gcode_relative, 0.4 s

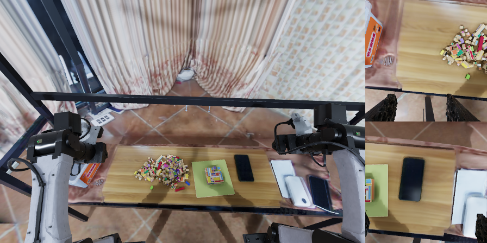R 273 -356 326, 49 0 -87, -1 -100 0, 94. L 283 353 300, 41 -2 -91, 0 -100 2, 46. Camera -48 63 843, 67 -5 -74, -6 -100 1

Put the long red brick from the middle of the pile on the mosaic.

T2 G91 G1 X24.5 Y-30.1 Z-40.0 A-1.0 B5.1 C-3.4 S23.5
